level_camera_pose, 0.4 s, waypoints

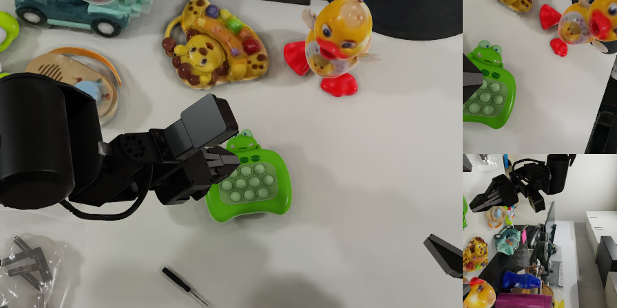R 223 701 177, -84 9 54, 54 0 84, 106. L -8 857 249, 60 77 24, 38 -1 -92, 0. Camera 954, 0 96 29, 100 0 0
R556675294416509554554500584106 L498714312560577524538499408000

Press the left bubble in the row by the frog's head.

L500721313559577524538500408000
